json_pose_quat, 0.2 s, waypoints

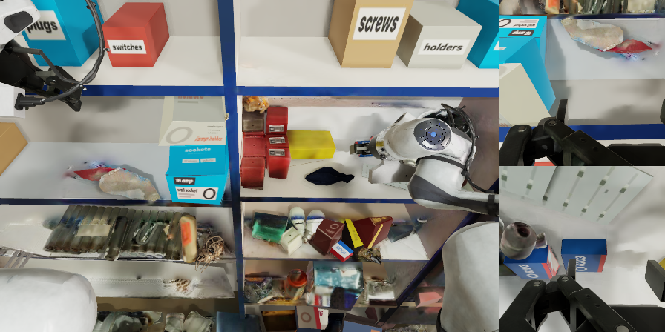R 620 -357 404, 68 3 -73, -6 100 -1, 69. L 349 365 736, 47 2 -88, 0 100 2, 88. Camera -110 -2 1035, 72 2 -69, 2 -100 0
{"right": {"position": [0.620, -0.357, 0.404], "rotation": [0.369, -0.032, 0.929, 0.005], "gripper": 0.069}, "left": {"position": [0.349, 0.365, 0.736], "rotation": [0.240, 0.003, 0.971, 0.010], "gripper": 0.088}}

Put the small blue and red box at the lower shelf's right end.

{"right": {"position": [0.647, -0.373, 0.396], "rotation": [0.369, -0.041, 0.929, 0.013], "gripper": 0.070}}
